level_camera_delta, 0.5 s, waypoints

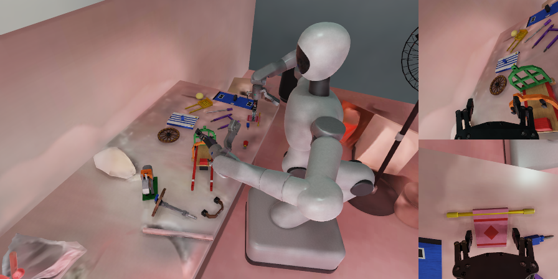R 285 989 1344, 1 100 0, -23 0 -97, 69. L -22 758 887, -34 20 92, 72 68 12, 70. Camera 1016, 0 66 75, 100 0 0

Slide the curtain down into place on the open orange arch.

R502512501500501499501 L500500500500500500501
